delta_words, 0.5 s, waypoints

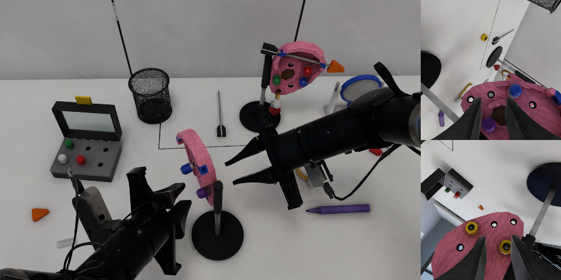R 37 482 318, -80 59 3, 36 53 -76, 24. L -56 492 275, 39 44 81, -26 -79 56, 24. Camera 623, -1 78 62, 100 1 0

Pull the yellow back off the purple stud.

R left 14 down 9 near 16 tipnear 2 tipright 2 close 1 L right 21 up 4 near 3 tipnear 2 cw 1 tipright 1 close 1
